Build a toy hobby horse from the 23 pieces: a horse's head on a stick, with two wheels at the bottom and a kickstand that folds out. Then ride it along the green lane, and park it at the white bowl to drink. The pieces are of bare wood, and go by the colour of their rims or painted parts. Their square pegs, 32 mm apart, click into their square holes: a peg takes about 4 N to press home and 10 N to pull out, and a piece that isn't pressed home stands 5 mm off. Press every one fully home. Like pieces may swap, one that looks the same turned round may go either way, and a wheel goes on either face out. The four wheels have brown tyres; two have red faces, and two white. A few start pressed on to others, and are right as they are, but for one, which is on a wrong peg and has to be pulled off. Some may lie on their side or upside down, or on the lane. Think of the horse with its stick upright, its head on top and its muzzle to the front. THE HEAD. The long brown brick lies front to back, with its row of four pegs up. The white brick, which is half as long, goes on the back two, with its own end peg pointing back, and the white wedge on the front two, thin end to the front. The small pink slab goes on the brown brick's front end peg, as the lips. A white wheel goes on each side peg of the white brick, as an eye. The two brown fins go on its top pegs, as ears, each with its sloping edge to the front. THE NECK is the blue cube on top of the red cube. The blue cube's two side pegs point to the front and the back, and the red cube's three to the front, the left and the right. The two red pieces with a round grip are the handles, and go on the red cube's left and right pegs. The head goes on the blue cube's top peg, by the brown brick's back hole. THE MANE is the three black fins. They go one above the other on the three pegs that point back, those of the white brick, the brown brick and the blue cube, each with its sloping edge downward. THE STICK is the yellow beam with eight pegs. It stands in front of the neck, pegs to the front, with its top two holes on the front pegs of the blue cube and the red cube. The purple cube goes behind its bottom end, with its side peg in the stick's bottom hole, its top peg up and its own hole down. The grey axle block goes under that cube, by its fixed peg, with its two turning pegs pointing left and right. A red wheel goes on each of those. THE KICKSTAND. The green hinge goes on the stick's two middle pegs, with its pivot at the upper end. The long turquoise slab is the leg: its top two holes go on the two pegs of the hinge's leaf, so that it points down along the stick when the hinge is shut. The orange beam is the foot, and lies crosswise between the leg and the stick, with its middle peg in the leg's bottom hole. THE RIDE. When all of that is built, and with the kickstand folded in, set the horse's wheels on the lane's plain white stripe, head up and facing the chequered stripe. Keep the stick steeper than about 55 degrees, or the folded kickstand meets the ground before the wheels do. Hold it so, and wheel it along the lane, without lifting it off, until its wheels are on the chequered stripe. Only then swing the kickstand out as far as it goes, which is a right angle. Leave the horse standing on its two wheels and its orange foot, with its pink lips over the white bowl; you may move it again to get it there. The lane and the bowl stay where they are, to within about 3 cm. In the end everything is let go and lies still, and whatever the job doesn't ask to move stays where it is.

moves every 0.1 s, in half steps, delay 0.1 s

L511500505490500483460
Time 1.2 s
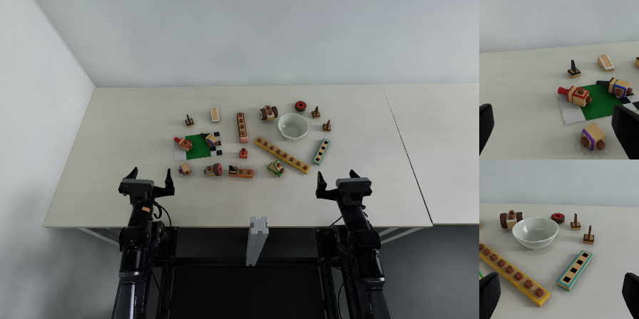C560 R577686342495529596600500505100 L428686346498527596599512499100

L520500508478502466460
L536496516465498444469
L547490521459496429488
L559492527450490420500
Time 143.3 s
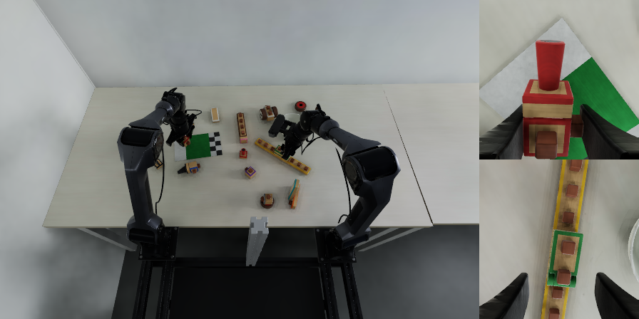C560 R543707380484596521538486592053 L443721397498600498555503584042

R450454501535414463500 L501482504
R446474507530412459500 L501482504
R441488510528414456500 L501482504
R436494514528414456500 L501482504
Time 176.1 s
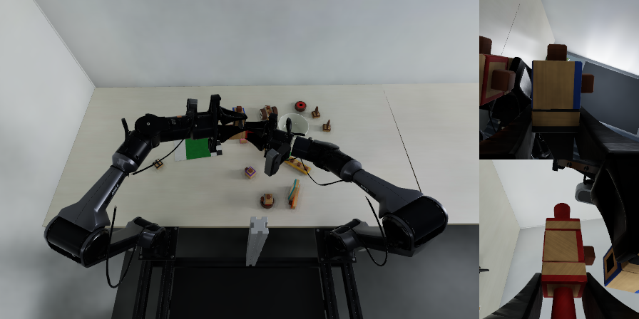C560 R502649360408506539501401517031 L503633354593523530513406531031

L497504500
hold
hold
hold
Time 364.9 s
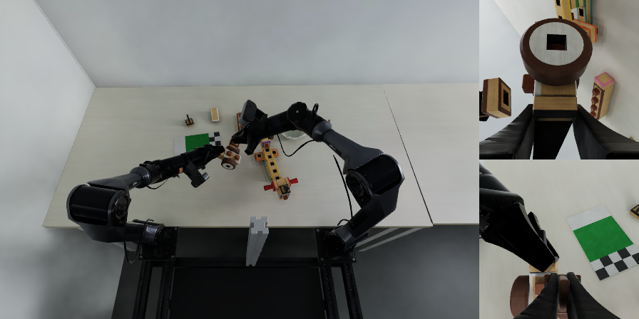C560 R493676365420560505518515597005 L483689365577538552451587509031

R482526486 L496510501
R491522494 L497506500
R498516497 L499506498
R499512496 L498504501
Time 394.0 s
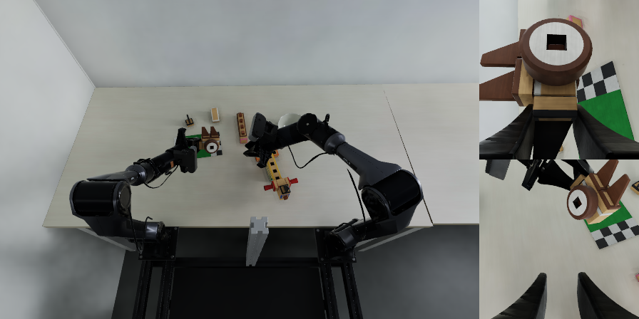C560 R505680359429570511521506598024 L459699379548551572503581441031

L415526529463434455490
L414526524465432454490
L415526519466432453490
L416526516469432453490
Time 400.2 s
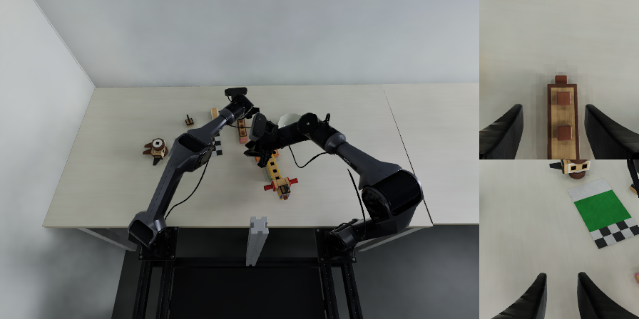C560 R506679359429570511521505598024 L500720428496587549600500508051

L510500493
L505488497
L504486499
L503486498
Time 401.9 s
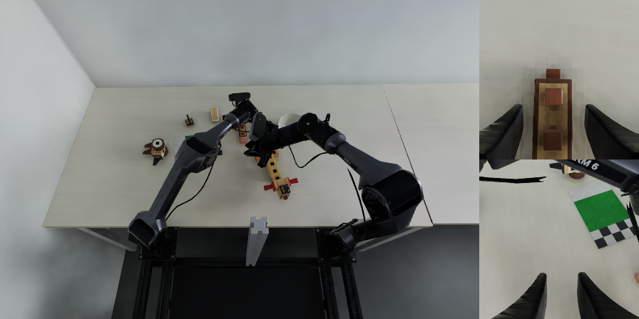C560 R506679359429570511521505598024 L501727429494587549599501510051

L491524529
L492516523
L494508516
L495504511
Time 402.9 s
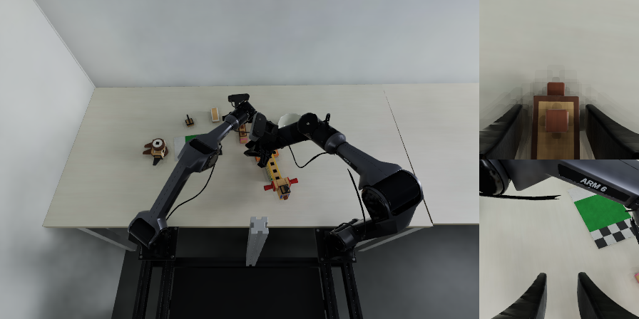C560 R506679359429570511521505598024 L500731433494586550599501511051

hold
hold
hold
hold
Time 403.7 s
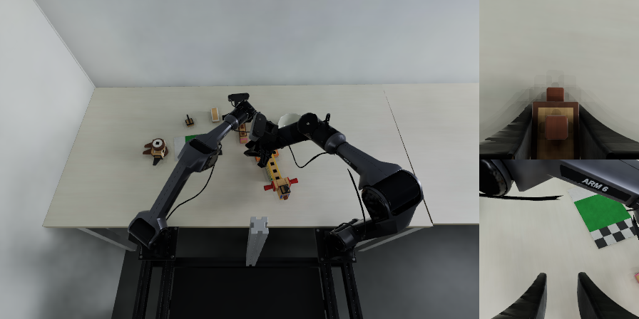C560 R506679359429570511521505598024 L501731434495586551599500510031

L498500497498500501470
L498500497500498500470
R500500500500500500528 L496488498
R500500500500500500528 L496472498
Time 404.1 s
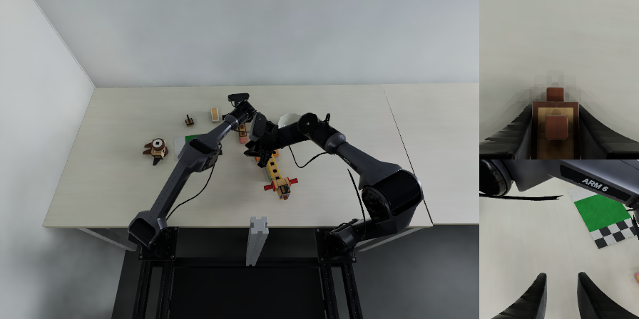C560 R506679359429570511521505598038 L500731434494586550599501510031

R501494502501502502514 L496442501
R503490500 L497412502502498496490
R522446499508502504500 L486378512504494482490
R538406498516504508500 L477356519507490468490
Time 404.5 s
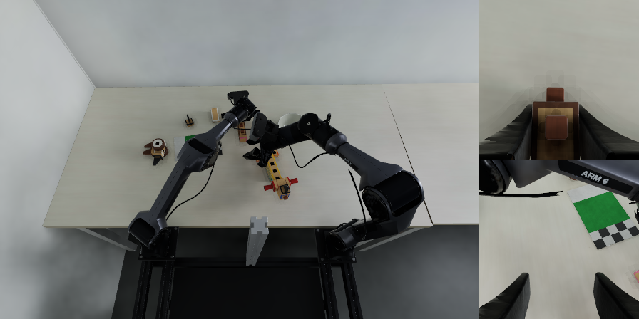C560 R506677359428569513521504598051 L499723433494587548599500512031

R557374494525506507500 L476344517505486452490
R566364490529508506500 L479344512504486443490
R570374492534510503500 L514350495500490431490
R571386496536510499500 L546352482499496422490
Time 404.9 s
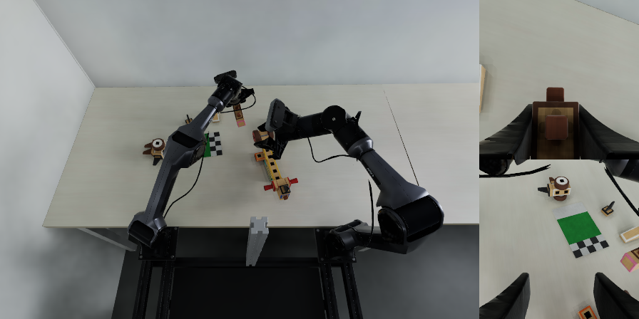C560 R517654358426562526524489596051 L495699435515586549593472522031

R564412514538512495500 L582364471495502417490
R557432528539512492500 L611374460493506414490
R548454544539510489500 L627384451489508415490
R546466558540510487500 L633390449487510416490
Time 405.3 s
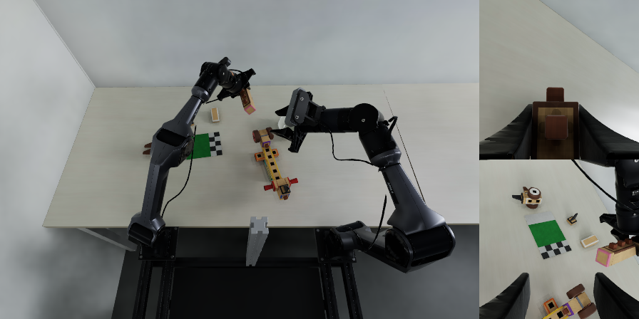C560 R525642361429557541529471591051 L508681430548576545575438525031

R553470568544512479500 L623380452485506413490
R563468571548514474500 L614370456484504411490
R581474570551514461500 L582358471481496411490
R596478567554516452500 L554352486479490412490
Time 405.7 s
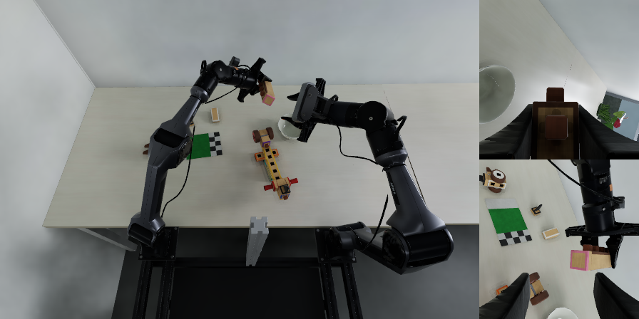C560 R534637370438554557529447580051 L527665423579550536540414532031

R589474552552512446500 L548364468477496426490
R574468538549508445500 L551376447478502437490
R541466520538504461500 L560402416483514456490
R517462510530502474500 L573420392489524471490
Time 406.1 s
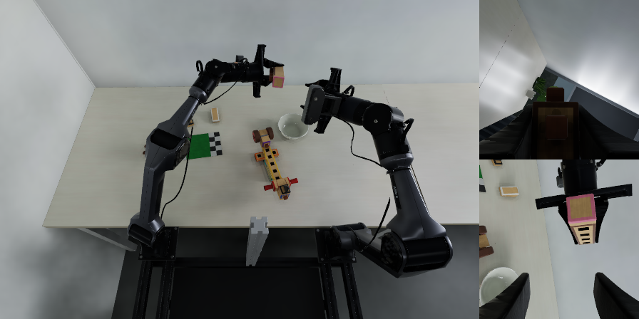C560 R548634378456551574513422561051 L535647418592522533505411546031

R497464502522498487500 L571440386494528482490
R486466498517496493500 L561454393497528490490
R483472497513498498500 L543466413500524493490
R484476499512498499500 L532472431499518496490
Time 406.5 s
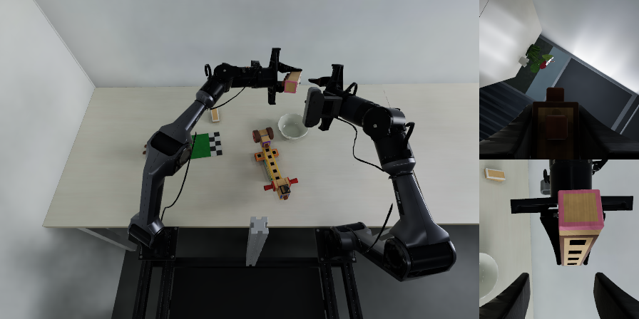C560 R547629377459546579504415552051 L547639399598514517504413549031

R491482501508500501500 L519478457500510497490
R495486503 L510482476500504497490
R498488504 L504484488
R499490506 L503486490
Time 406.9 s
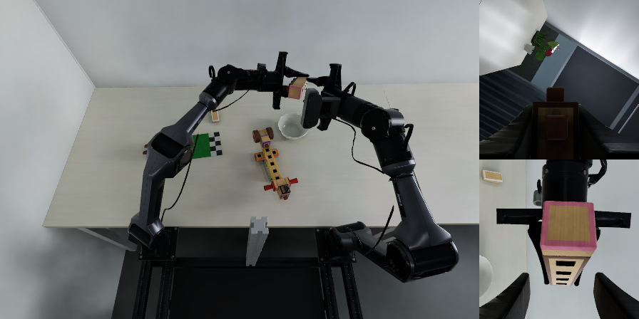C560 R546628377459545579503414550051 L549638395598513513505413549031

R499490506 L503484490
R496490505 L501484492
R498492504 L501488492
R500496503 L501492494
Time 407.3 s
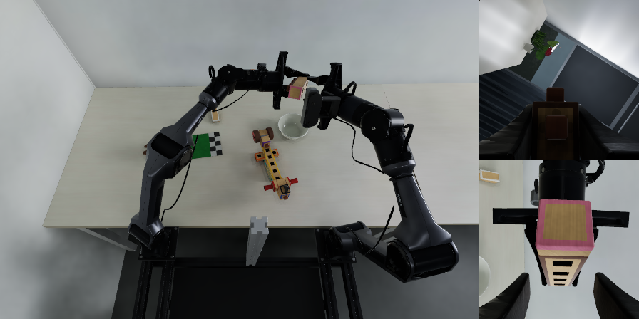C560 R546627377459543580504413549051 L549637395598513513505413548031

L502496499
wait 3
R495510511497500502500
R491520521
R486524532
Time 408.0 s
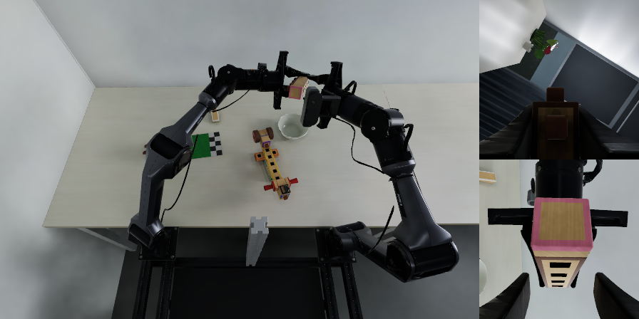C560 R546627378459542581505412548051 L549636394598513513505413548031

R482530537
R482532537
R484530533
R487526526
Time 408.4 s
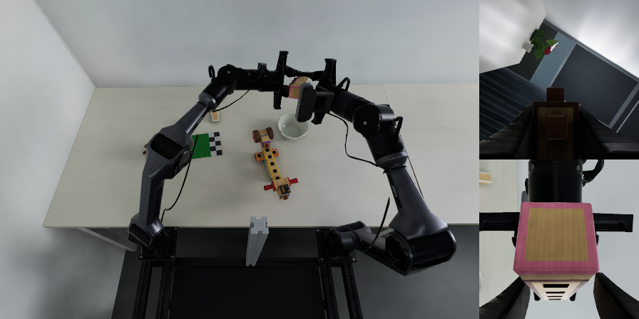C560 R544629384459542581505412548051 L549636394598512513505413548031

R491522519
R494516512
R499514508
R499512506
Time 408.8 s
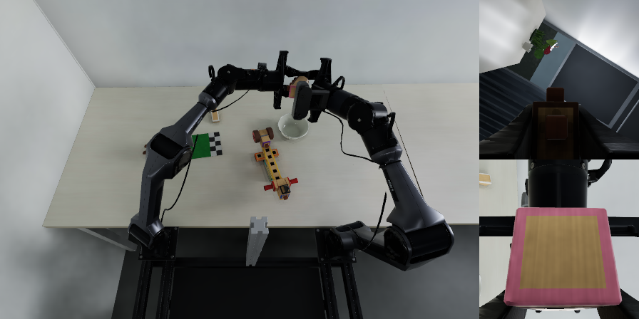C560 R542630386458542581506413548051 L549636394598512513505412548031

R499512506
R499512506
R501512504
R501510504
R501508502
R500506500
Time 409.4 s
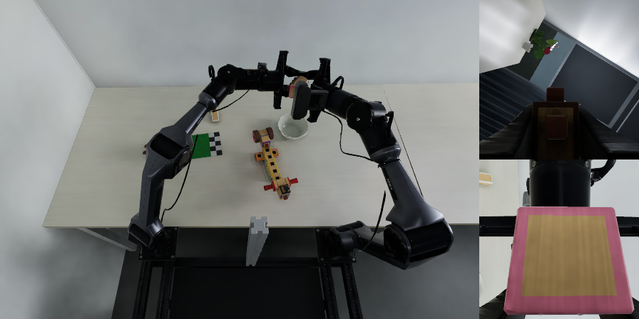C560 R542631386458543580505413549051 L549635394598512513505412548031

hold
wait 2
R500502500498500501460
R500502500498500501460
R500502500500500500464
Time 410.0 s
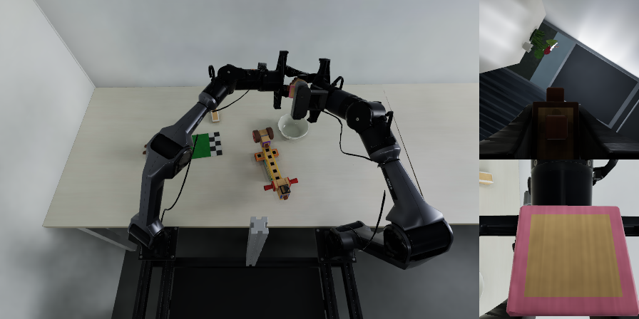C560 R542632386459543580505413549031 L549636394598512513505412548031

R499500498500500500470
R499500498500500500470
R500500500500500500470
L500500500500502500521
L500500500500502500521
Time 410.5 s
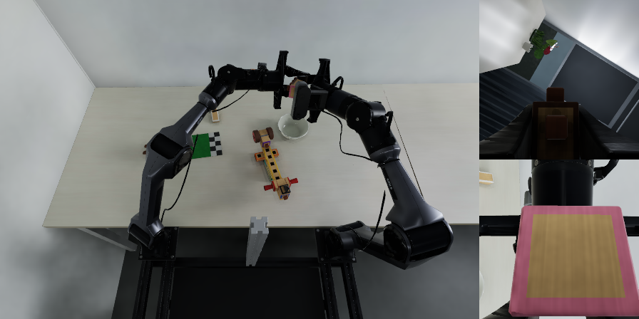C560 R542632386459543580505413549031 L550635394598512513504412548034

L499500498500500500517
L499504498
R500496500 L499506498
R500496500 L499504498
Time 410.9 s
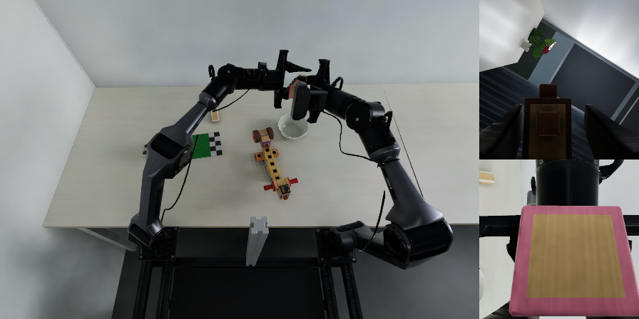C560 R542632386459544580505413550031 L550635394598512513504413549051

R500496500 L499504498
R500496500 L486500500
L473496500
L448490495504498499500
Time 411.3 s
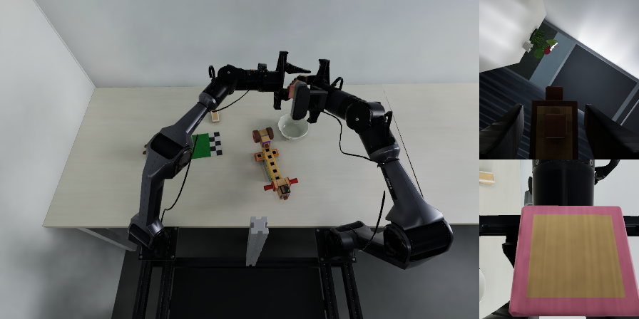C560 R542632386459544580505413550031 L549636394598512513505413549051

L425486494506498501500
L421486500529496514500
L427486505551494527500
L432500514569492542500
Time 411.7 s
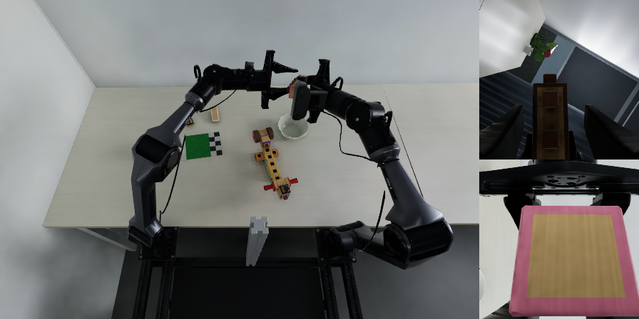C560 R542632386459544580505413550031 L537633394597515517508408538051

L432514521578492550500
L427534532576492559500
L422548543577492563500
L412566555571492569500
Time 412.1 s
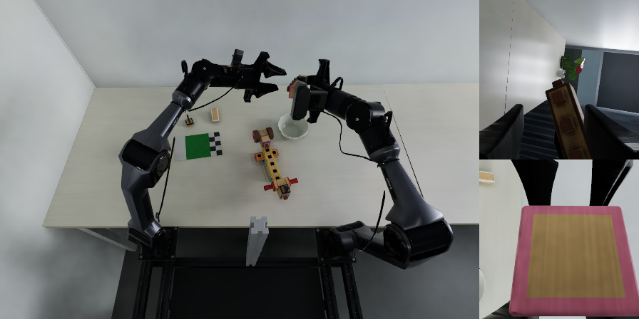C560 R542632386459544580505413550031 L527637396590534528536407498051

L408578560568496575500
L401596561561500579500
L397608559556504583500
L392620555549510586500
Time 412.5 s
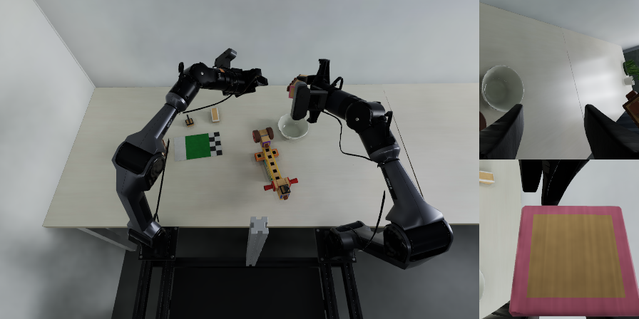C560 R542632386459543580505413550031 L512652403571557542570435469051

L391624550543514588500
L388620545536520589500
L385618542534526589500
L386614539529532590500
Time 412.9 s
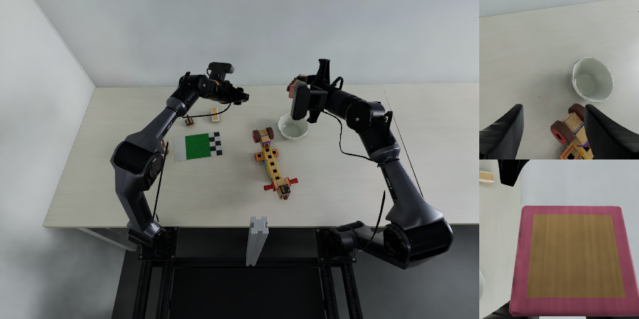C560 R542632386459543580505413550031 L495672409545575548584482449051

L387610538525536590500
L392602535521540588500
L396596532518544588500
L402588531514548586500
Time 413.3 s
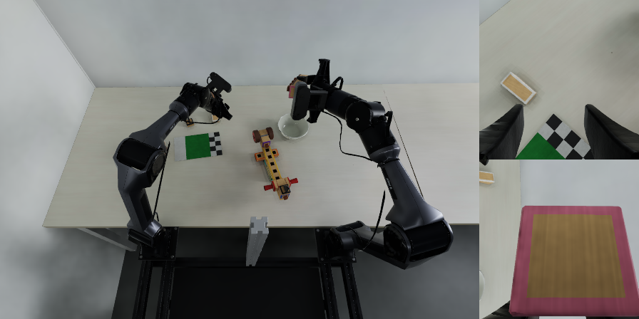C560 R542632386459543580505413550031 L478690413517585550567527431051

L408584529511552585500
L415578529507556583500
L420574530503558581500
L428568527501560578500
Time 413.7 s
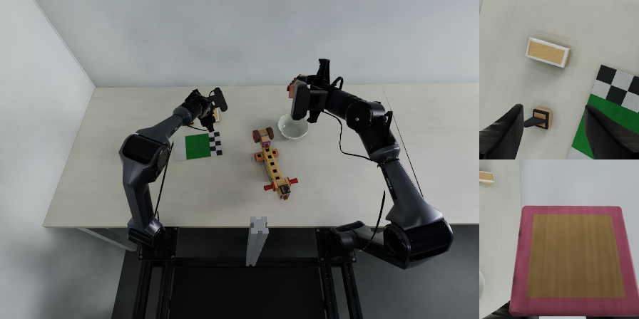C560 R542632386459543580505413550031 L463703416493586551524551417051

L433562523498562577500
L441556520496564574500
L445550519493566573500
L454544518492568572500
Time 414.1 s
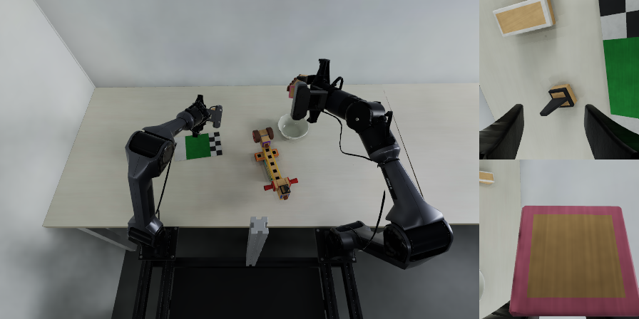C560 R542632386459543580505413550031 L455711418480582554478550416051

L460542516491570570500
L468538513490570569500
L471534511487570565500
L479528508489562557500
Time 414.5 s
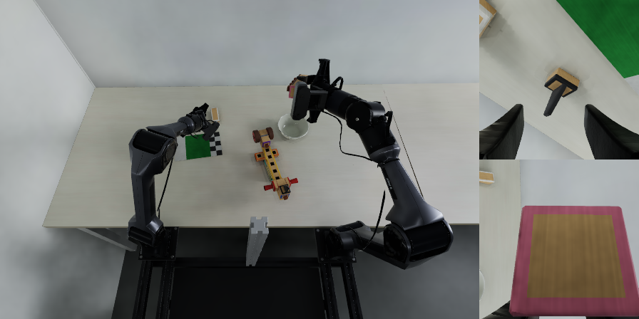C560 R542632386459543580505413550031 L448718420472575560428525435051

L483524507490556551500
L488522504492544540500
L490518503493536532500
L491514501496522518500
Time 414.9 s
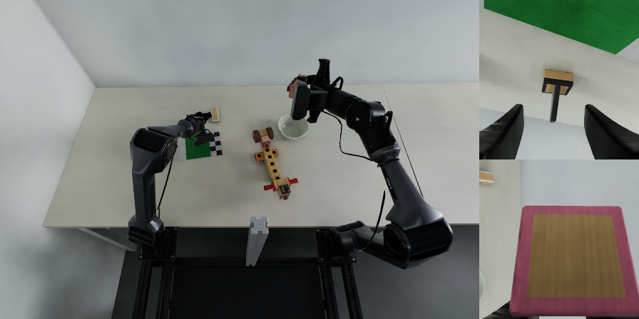C560 R542632386459543580505413550031 L446720421472571564410503457051

L494510502497512510500
L496510501498504504500
L496510501
L496508501
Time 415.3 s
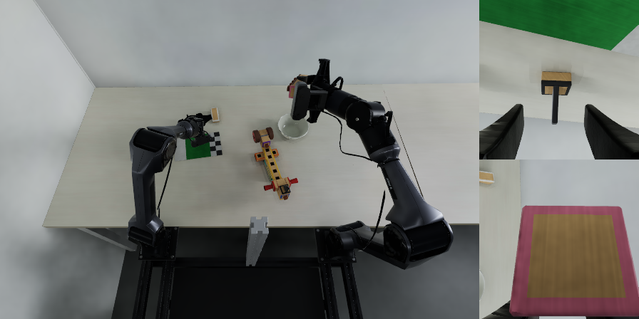C560 R542632386459543580505413550031 L446720421473571565408501461051

L496508501
L496506501
L498504501
hold
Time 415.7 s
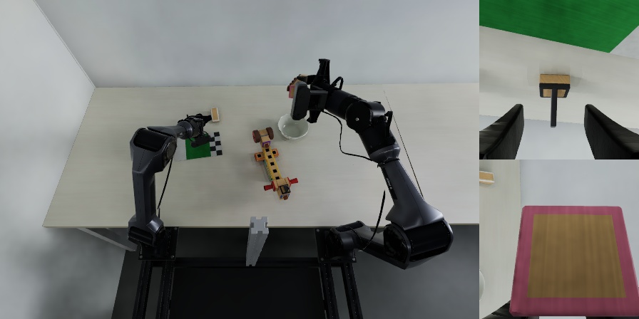C560 R542632386459543580505413550031 L446721421473571564408500461051

hold
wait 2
L495508513502504499500
L490518524502506499500
L485526535
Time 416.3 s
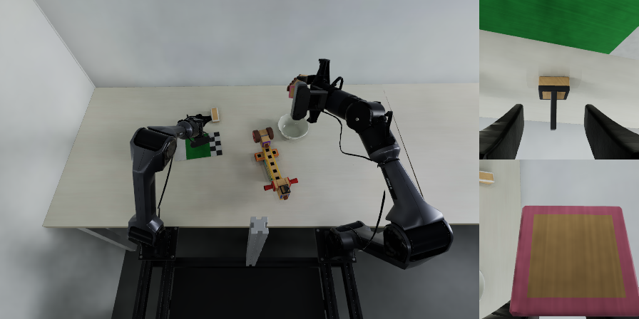C560 R542632386459543580505413550031 L445723422474572565407499463051

L487528541
L491526539
L493522535
L494516526
